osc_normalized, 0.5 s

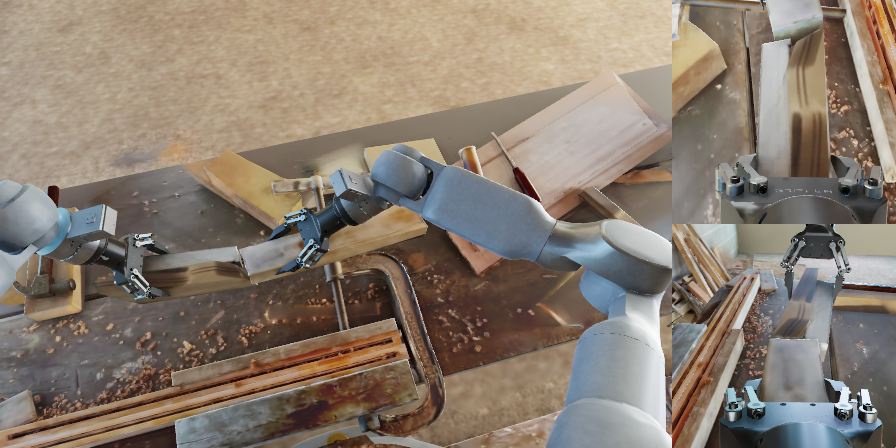R 471 31 180, -6 82 -58, 100 9 1, 67. L 491 237 163, -3 -39 -92, -99 14 -3, 80. Camera 107 1 965, 45 -12 -88, -25 -97 0

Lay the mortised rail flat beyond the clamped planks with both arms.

[-0.072, 0.452, -0.032, 0.004, -0.004, 0.006, 0.50, -0.077, 0.456, -0.028, 0.000, 0.000, 0.000, 0.25]
